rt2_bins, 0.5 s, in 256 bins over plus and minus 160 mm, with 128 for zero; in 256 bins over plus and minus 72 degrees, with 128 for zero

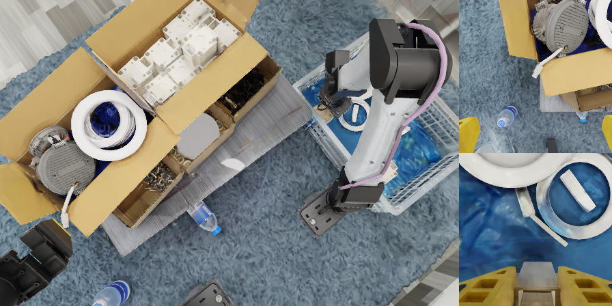R 205 -466 105, -8 -35 -93, -100 0 9, 32. L 276 275 560, 47 1 -88, -1 -100 -2, 94. Camera 148 -3 996, 15 -11 -98, -61 -79 0

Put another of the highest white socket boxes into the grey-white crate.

0 129 128 111 128 128 128 255 128 128 128 128 128 128 0
